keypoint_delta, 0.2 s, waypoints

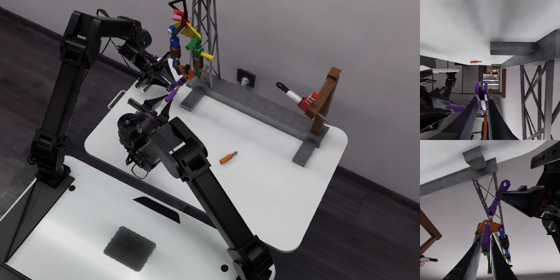R -117 1082 902, 53 1 85, -82 -26 52, 14. L -112 1129 997, 76 42 -49, 53 2 85, 15. Camera 1233, 0 82 57, 100 0 0

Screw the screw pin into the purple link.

R507488498489496507511503493 L501497499493499488509500513
